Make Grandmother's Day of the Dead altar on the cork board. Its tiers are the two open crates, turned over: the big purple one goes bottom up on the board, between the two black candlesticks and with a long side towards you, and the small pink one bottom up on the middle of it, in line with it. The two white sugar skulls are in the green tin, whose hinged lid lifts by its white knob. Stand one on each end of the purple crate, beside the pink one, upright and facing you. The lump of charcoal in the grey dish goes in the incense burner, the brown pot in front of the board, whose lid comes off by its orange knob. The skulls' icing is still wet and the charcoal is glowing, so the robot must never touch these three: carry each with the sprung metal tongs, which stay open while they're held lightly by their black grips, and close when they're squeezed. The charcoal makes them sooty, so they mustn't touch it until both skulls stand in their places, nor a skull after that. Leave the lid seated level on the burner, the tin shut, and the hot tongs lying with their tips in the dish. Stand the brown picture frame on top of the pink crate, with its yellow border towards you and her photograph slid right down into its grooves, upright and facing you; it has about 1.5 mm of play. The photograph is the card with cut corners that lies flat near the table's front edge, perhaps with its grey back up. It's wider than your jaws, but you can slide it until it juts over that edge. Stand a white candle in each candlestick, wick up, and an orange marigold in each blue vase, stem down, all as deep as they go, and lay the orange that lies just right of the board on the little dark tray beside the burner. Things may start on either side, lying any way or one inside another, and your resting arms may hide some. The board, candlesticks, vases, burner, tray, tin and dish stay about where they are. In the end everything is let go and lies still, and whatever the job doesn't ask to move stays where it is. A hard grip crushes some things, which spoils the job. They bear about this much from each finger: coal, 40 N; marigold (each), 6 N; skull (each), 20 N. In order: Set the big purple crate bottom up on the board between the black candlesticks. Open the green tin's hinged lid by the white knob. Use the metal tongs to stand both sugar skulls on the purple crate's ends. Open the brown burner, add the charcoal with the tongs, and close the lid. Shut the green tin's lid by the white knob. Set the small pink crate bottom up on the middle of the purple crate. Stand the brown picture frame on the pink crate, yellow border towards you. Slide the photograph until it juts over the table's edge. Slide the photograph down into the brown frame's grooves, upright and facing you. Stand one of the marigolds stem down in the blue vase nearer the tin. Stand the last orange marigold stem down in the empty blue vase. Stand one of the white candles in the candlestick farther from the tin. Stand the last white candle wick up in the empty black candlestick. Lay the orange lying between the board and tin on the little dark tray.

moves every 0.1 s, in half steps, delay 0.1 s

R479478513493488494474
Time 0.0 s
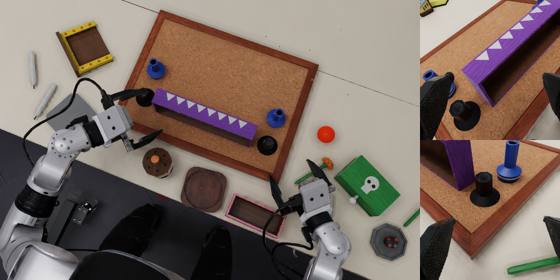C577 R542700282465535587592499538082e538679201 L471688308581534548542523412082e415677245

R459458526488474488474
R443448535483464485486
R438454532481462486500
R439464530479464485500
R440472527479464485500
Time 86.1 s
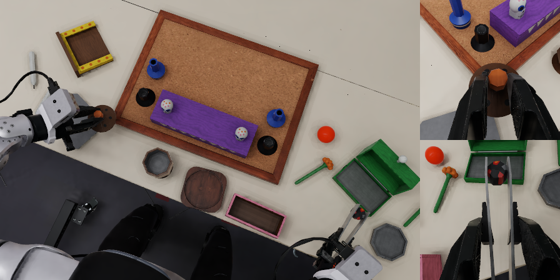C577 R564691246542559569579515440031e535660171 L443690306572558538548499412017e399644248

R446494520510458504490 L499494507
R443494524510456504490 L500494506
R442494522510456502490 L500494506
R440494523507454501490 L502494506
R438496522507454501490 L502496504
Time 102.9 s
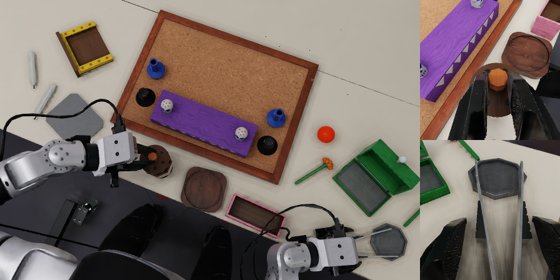C577 R578709241591539512515495401061e523684192 L473685284581558512515500401017e401643253

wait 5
L502512499
L502522499499502503490
L502524499
L500522500
L500520500
L503518501
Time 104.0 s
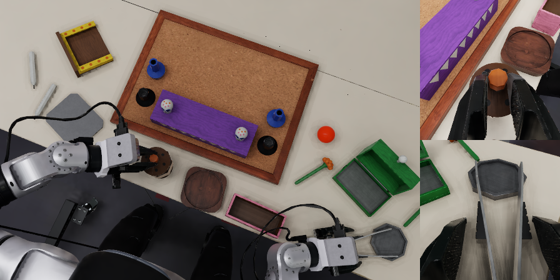C577 R578709241591539512515495401061e523684192 L473689283580558512515499401017e401646253

L503510503
L504510500
L504510500
L504510500
L503504501
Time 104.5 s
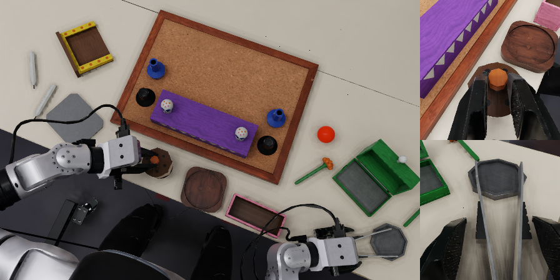C577 R578709241591539512515495401061e523684192 L473692283580558512515499401017e402649253

L502504499
hold
hold
hold
hold
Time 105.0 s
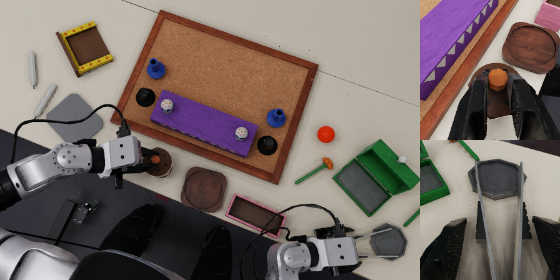C577 R578709241591539512515495401061e523684192 L474692284581558512515500401017e402649253

hold
hold
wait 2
L498502501499500503540
L498502501499500503540
L503496501501500497540
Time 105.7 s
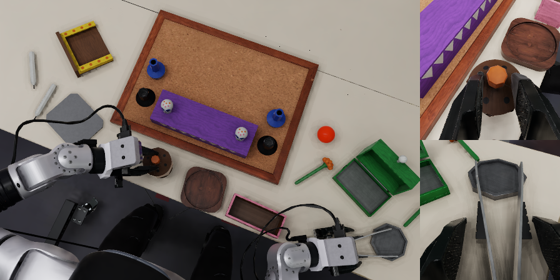C577 R578709241591539512515495401061e523684192 L473694283579560511515499401045e402650253

L506490504503500497537
L504490505503500497523
L501496502502500499510
L501496502
hold
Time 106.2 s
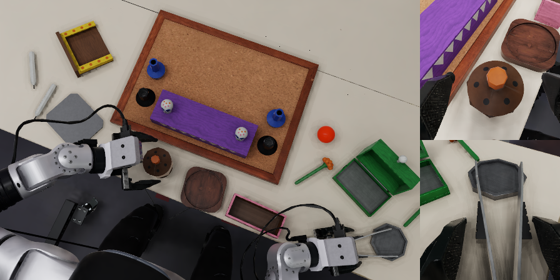C577 R578709241591539512515495401061e523684192 L473693283580559511514499401081e402649253

hold
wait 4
R493472499 L485476500
R487442499 L471452499
R488428518500490500500 L467448505501492491500
R494432533500484500500 L476450514504486483500
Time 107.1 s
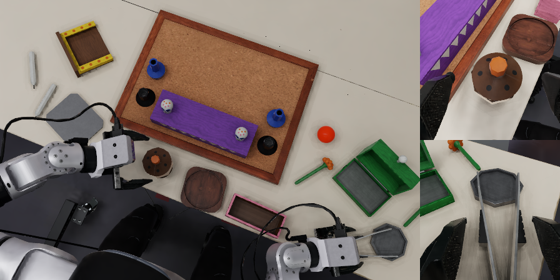C577 R577701242592538513516495401061e525684192 L468689283578562512516499401081e400643250

R503444553501476502500 L479460533512478478500
R508452562501470502500e528496532 L475468545515474479500
R507472543499478503500e514500522 L482482536513482484500
R512480545500476500500 L478500531508482488500
R520480559500472500500 L476510532507476486500
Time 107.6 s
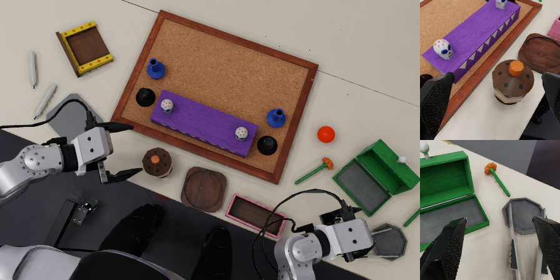C577 R578691252588537528532496405061e531682197 L464684288583549527529502404081e398642244

R523482560500472500500 L477514527505476487500
R525488561501472502500 L477514529507476486500
R529490564501470502500 L476514532507474486500
R527488560501472502500 L478514531507476486500
R530492552503476503500 L480514526505478487500
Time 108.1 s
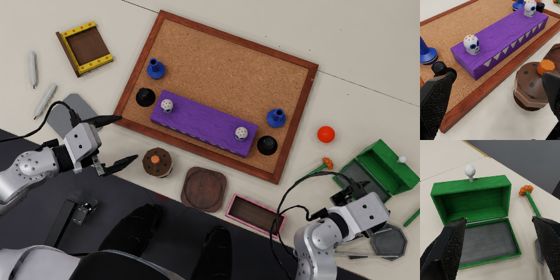C577 R583687267580535548552497415061e538679202 L459686295581538544547503412081e397649239

R530496546503478503500 L481512523504480490500
R532494541504482500500 L484510520504482490500
R528492536504484500500 L487510516503486492500
R523494529504488500500 L490508513503490492500
R517494515502494499500 L490508513503488492500
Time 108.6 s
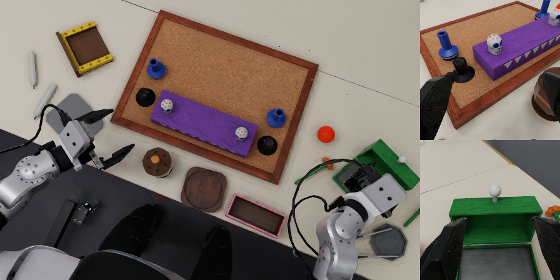C577 R589687277571536561565500424061e543675206 L456688299577530556558502419081e398655237

R511492506 L490508513503488492500
R507490501 L490508513503488492500
R505490502 L490508513502490495500
R504490500 L490508513501488493500
R504490500 L492508512503488492500
